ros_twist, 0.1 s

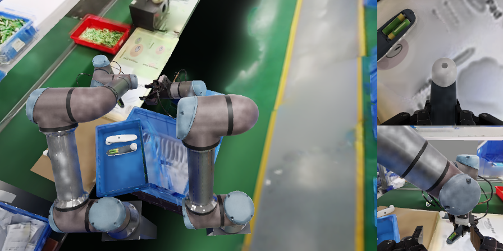R 565 143 291, 26 89 -37, 96 -28 0, 70. L 710 354 60, -1 1 -100, 50 -86 -1, 33. Camera -127 -50 1181, 49 -2 -87, -5 -100 0

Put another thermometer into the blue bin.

right_twist: {linear: {x: 0.000, y: 0.000, z: 0.000}, angular: {x: 0.00, y: 0.00, z: 0.00}}
right_gripper: {position: 0.070}
left_twist: {linear: {x: 0.000, y: 0.000, z: 0.000}, angular: {x: 0.00, y: 0.00, z: 0.00}}
left_gripper: {position: 0.000}
